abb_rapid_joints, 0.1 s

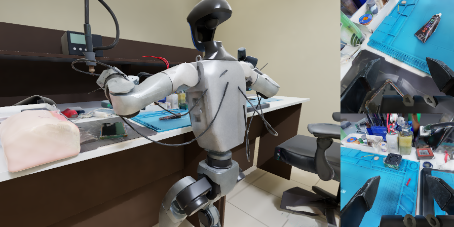R joints 22 -58 -62 -38 85 67 9, 239 -264 115, 83 23 -50, 25 -97 -4, 82. L joints 7 74 29 -27 -40 35 -65, 237 181 71, 38 -69 -61, -90 -42 -10, 82. Camera -399 493 191, 77 -60 -21, -61 -79 0
T_ROB_R: MoveAbsJ [22.1,-58.4,-62.0,-38.0,84.5,66.9,8.7], vmax, fine, tool0;
T_ROB_R: g_MoveTo 82.2;
T_ROB_L: MoveAbsJ [7.5,74.4,28.7,-26.9,-40.5,34.8,-65.1], vmax, fine, tool0;
T_ROB_L: g_MoveTo 82.2;

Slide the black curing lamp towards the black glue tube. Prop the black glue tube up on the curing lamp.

T_ROB_R: MoveAbsJ [16.0,-58.4,-51.7,-39.0,87.9,63.9,-4.0], vmax, fine, tool0;
T_ROB_L: MoveAbsJ [-2.1,77.4,15.4,-30.6,-42.0,34.4,-61.7], vmax, fine, tool0;
